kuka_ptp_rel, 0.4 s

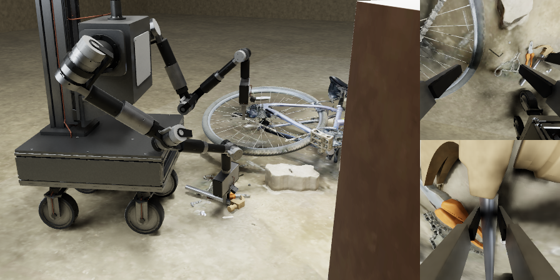R joints 139 -112 -148 -24 43 63 66, 408 115 18, 0 23 -97, -43 -88 -21, 21. L joints -112 -86 104 -112 -9 132 -17, 466 424 324, 1 3 -100, -1 -100 -3, 82. Camera 535 -1711 970, -10 93 -34, 99 11 0

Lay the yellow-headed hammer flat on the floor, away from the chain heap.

R: PTP_REL {A1 0.52, A2 2.37, A3 -3.63, A4 -6.76, A5 2.15, A6 3.38, A7 4.11}
R: GRIP(0.0)
